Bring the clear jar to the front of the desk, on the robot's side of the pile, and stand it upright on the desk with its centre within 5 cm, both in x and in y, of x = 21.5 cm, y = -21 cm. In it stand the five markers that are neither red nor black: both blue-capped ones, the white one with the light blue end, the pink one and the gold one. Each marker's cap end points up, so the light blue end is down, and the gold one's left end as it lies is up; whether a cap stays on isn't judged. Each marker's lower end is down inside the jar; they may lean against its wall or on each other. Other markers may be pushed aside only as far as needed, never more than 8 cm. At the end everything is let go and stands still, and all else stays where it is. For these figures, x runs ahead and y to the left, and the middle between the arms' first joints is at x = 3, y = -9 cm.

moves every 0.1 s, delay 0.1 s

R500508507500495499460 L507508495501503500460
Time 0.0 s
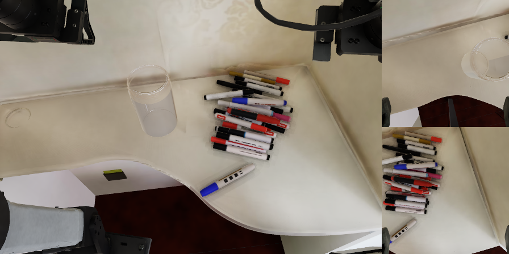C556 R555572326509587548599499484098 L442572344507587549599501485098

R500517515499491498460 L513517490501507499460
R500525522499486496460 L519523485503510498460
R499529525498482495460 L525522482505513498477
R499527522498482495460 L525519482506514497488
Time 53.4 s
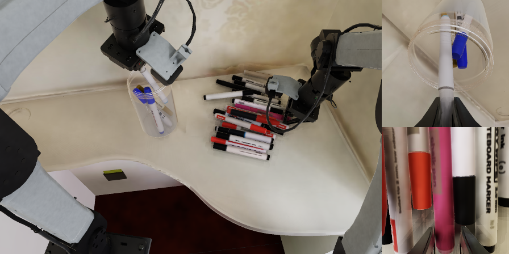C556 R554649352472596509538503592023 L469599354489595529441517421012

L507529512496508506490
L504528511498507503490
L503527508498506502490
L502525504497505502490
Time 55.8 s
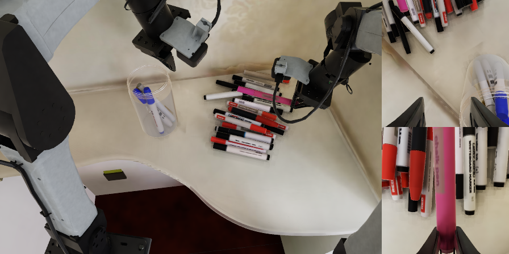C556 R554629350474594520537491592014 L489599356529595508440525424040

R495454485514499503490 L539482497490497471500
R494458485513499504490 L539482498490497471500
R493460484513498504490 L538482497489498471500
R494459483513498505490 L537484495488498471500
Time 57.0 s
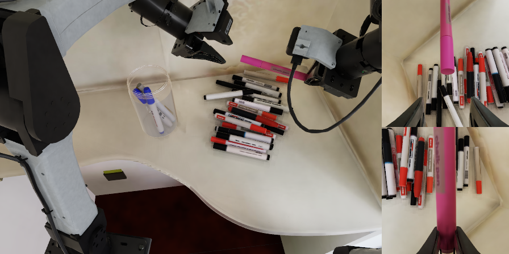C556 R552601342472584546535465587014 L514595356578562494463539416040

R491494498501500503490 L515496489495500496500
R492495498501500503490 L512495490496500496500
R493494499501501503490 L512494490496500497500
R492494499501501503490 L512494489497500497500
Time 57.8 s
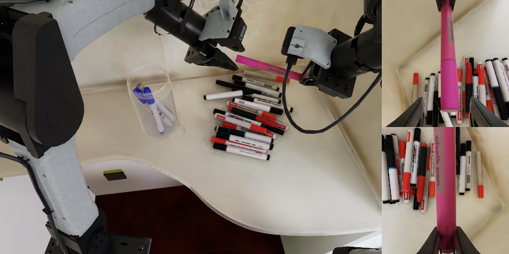C556 R550601342471584545535466587014 L519597354579561492463536414040

R496494500 L504490494
R497495499 L503490494
R499498499 L503490495
L502490496
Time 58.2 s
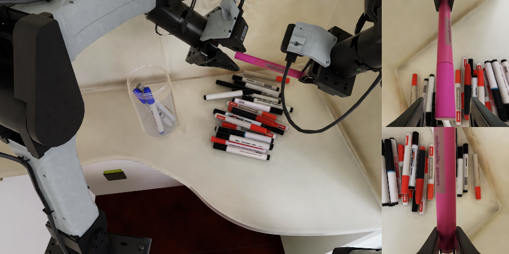C556 R549599342471583547536464586014 L520597354579561492464535414040

L501491496
L501491497
L500493498
L500496499
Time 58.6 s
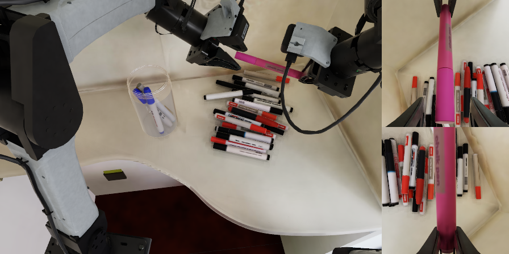C556 R549600342471583547537464586014 L520595353580560491464535414040

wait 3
L503501502
L507504503
L506503503
L504504504
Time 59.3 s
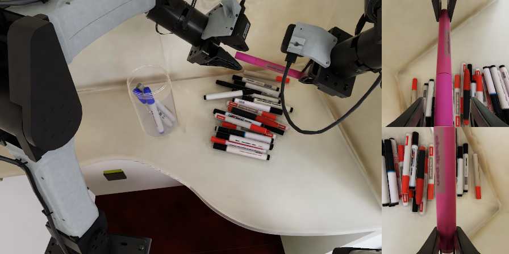C556 R549600342471583547537464586014 L522595352580559490463535414040

L502504505
L502504505
L502504505
L502504505
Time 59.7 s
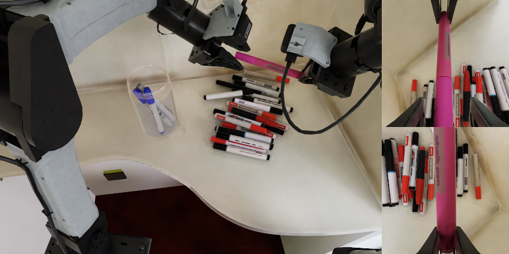C556 R549600342471583547537464586014 L522595352580559491464535414040

L501505504500500500460
L501505503500500500460
L501505503500500501484
L500505502499500501487
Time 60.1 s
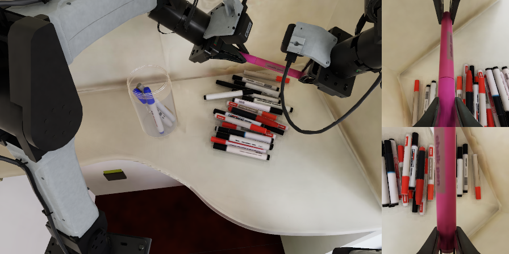C556 R549600342471583548537464586014 L522594352581559491464537414014

L500505502499500501487
L500505502499500501487
R499500499499499501519 L500504502
R499500499499499501519 L499503502
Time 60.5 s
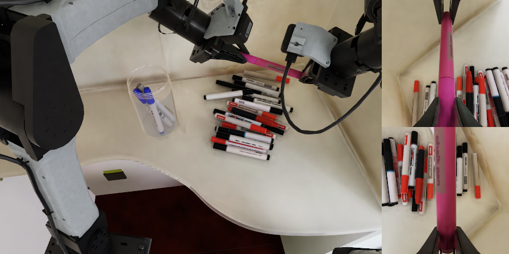C556 R549600342471583548537464586017 L522595353581558491464536414014

R498499500500499501515 L499503501
hold
L499497499
R502500500 L499497499
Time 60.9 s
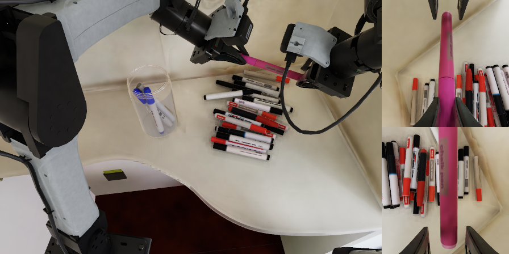C556 R548600342469583547537465586032 L522596353580560491464535414014

R507497497 L489495502
R512495494 L479493506
R514490494500505501500 L468490506503498501490
R514484495500509503500 L460488507505495502490
R510481498501509503500 L468489503505496502490
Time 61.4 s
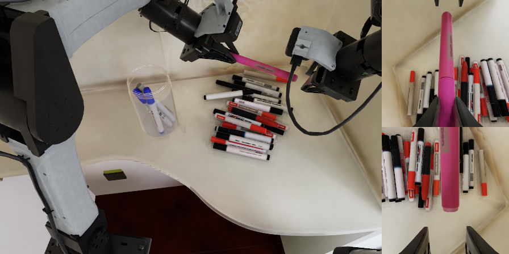C556 R551601339470585544539469587032 L514596355578562492465531412014

R509477501502513504500 L466484496507495504490
R509476501501518505500 L462483491508492507490
R508478500501517505500 L465486491507492507490
R510478501500519505500 L462488491506491509490
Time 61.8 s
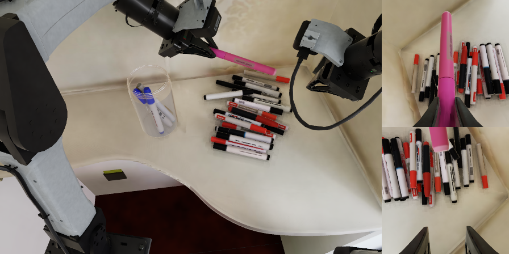C556 R552597338471584545549473583032 L504591355575566502470536412014

R513478500499522505500 L459493490504490510490
R512480501499520504500 L463497492503491510490
R513480501499521504500 L462495491505490510490
R514479500499522504500 L459494490505490511490
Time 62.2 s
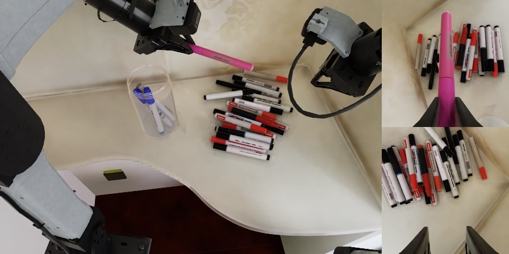C556 R554594337473585546563479575032 L494588354568572511475537410014

R513480501500520504500 L463495490504491510490
R513479501500521504500 L461494491505490510490
R513478500499522504500 L459495490504490511490
R513480500500520503500 L463497491503491510490
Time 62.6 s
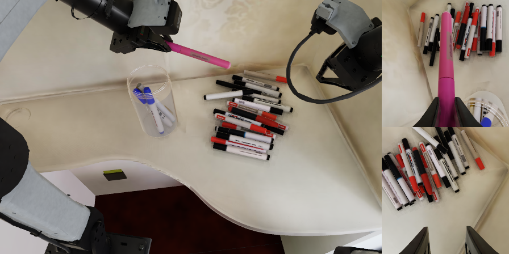C556 R555591336476585546574485566032 L483585352560577520481539410014

R514480501500521504500 L462495491504491510490
R514481499498523504500 L459494491504490511490
R513481500499520503500 L464494491504491510490
R513482501500521503500 L464492491505491510490
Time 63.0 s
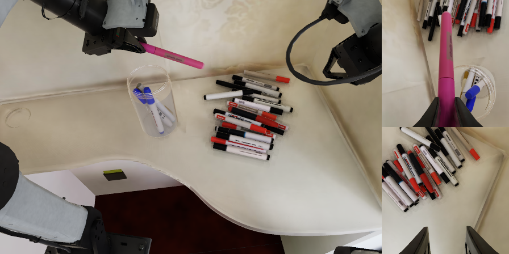C556 R557586335481586547586492551032 L470583350549582529488540409014

R513485501499520504500 L465492492505491510490
R513485501499520503500 L465493492505491510490
R512487502500516502500 L475494493505494508490
R511489503499514502500 L478495493504495507490
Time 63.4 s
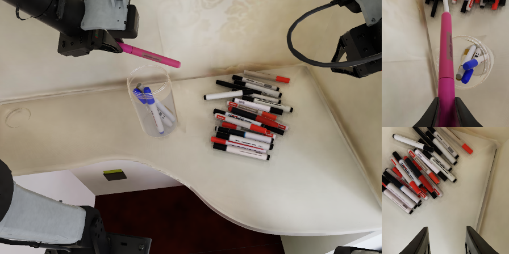C556 R558583334483586548592496539032 L462581349540584536492542410014

R511491502499513501500 L480497493503496506490
R511491503500512501500 L480498493502495506490
R511492503500511500500 L483499493502496505490
R510493503500510500500 L485499493502496505490
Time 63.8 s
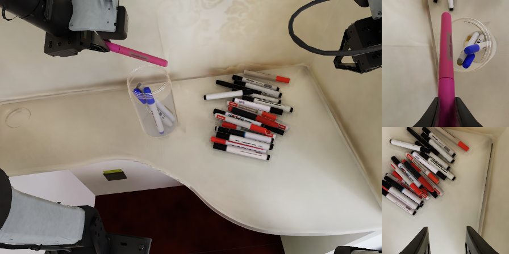C556 R559582334485587548595499531032 L457580349534585540494544410014

R510493504500510500500 L486499493502497504490
R510494503499510500500 L486500493501497504490
R510494504499509500500 L487501493501497504490
R510494504500508499500 L489501493500497504490
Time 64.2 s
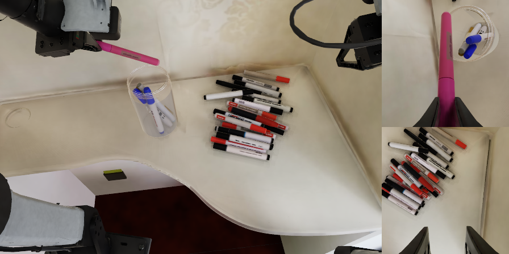C556 R560580333486587547597502525032 L453579348530586542495545411014

R509495504500507499500 L492501493500498503490
R509495503501506499500 L494501494
R508496504501505498500 L495501494
R508496504501505498500 L495501494
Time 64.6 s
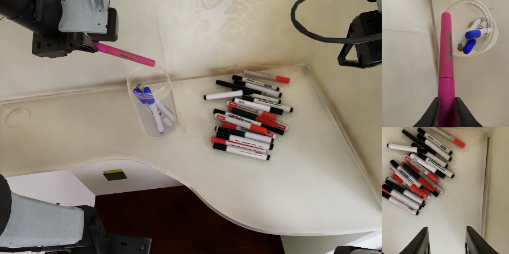C556 R560580333487587547597502523032 L452579348528586542495545411014

R508496504501504498500 L495501494
R507496504501504498500 L497502495
R506497504501504499500 L499503496
R505499502 L499504498
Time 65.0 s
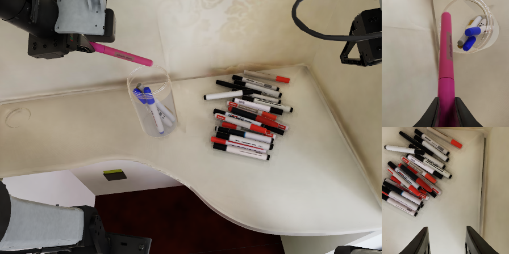C556 R561579334489587548598501521032 L451579347527586543495546411014

R503499502 L500503499
R502499502
hold
hold
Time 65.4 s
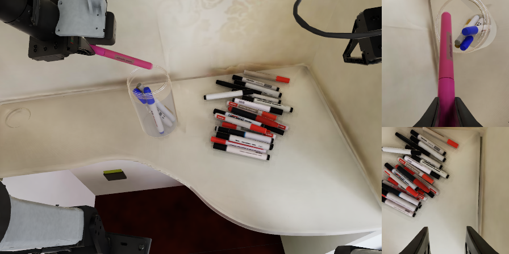C556 R562579334490587548598501519032 L451580346527587543495545411014

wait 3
L503503501499502505490
L505506501497505509490
L509508502495508516490
L511509505494509520490
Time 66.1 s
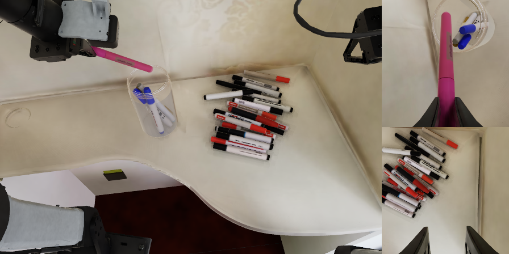C556 R562579334490587548598501519032 L452581345523589540491543410014

L511509514496510523490
L510508519497509525490
L514513523496509524490
L518518526495508523490
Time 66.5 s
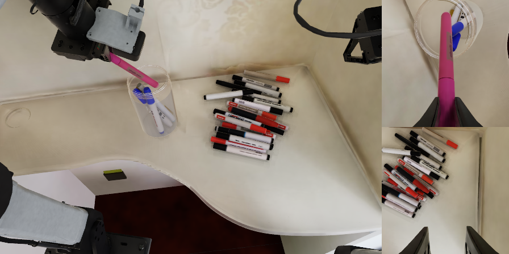C556 R562579334490587548598501519032 L459585348506595531468531411014

L512515521496505517490
L512518518495503514490
L515521517495503512490
L515518515496502510490
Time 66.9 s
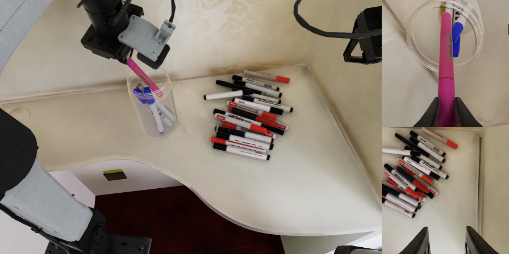C556 R562579334490587548598501519032 L464592352495597524457520412014

L516524511494504511490
L518526509494505513490
L516520508495504511490
L511522504495503512490
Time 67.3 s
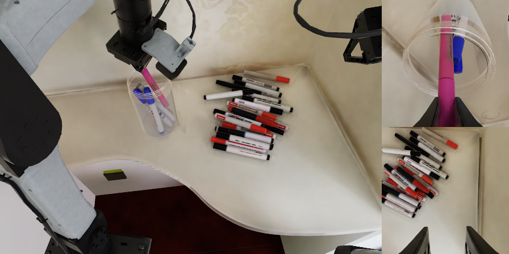C556 R562579334490587548598501519032 L470602354484597516448505414014

L507522500496502513490
L505520499497501512490
L502521497496500511490
L498516498497499508514
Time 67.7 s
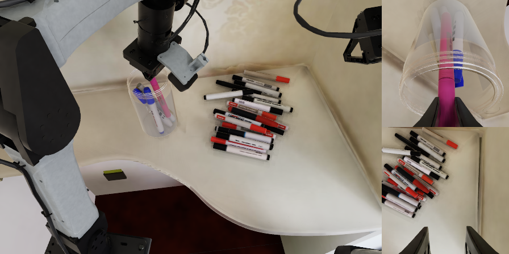C556 R562579334490587548598501519032 L472606353476596514446498416014

L498511500499499505509
L500507501499499504507
L501506501499499503500
L502506502
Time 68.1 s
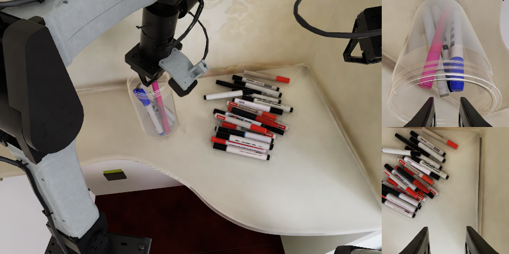C556 R562579334490587548598501519032 L471608352472595512446495416023

L502506502
L502505502
L503492501501501501500
L504478500503501499500
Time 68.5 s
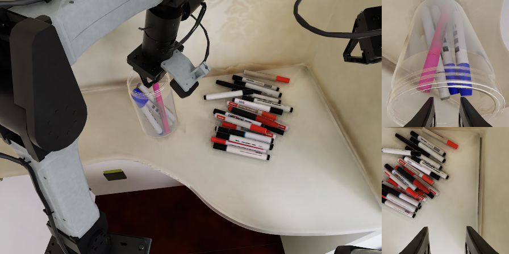C556 R562579334490587548598501519032 L472610352470595511447493416023

L505472500503497493519
L505472500503493488519
L503479497501489483509
L502483495499486479500
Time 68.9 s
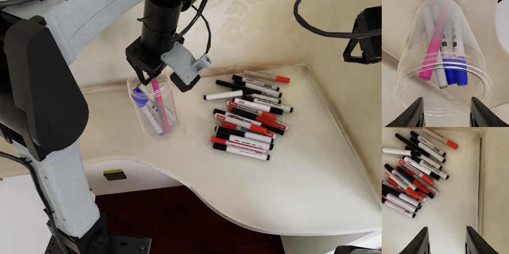C556 R562579334490587548598501519032 L473604351473596511449495414041

L501484494498484476500
L504482492498483474500
L506481492498483473500
L507482491498484473500
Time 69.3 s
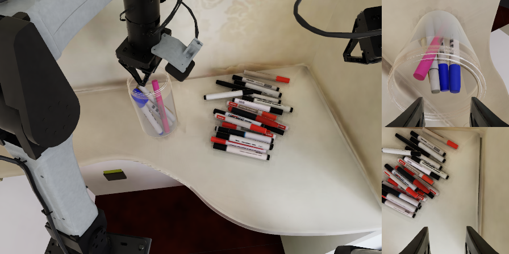C556 R562579334490587548598501519032 L471604351488599502463498407041

L507485491497484474500
L508487490496484474500
L508490489495484474500
L508491489495483474500
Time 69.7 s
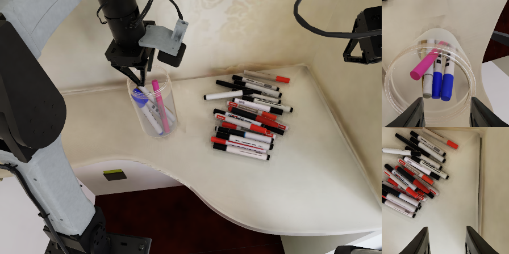C556 R562579334490587548598501519032 L470602349509600496480498402041

L508490491496483474500
L509489492496483474500
L509489493497484474500
L509489493497484474500
